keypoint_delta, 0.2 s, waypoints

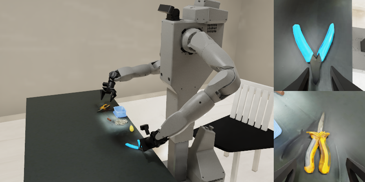R -241 820 2052, -26 70 -66, -93 0 36, 76. L 37 848 1404, -38 64 67, 87 -1 50, 31. Camera 881, 0 34 94, 100 0 0

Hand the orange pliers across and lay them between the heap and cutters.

R502502502503500499495500503 L503487493502503500495502495
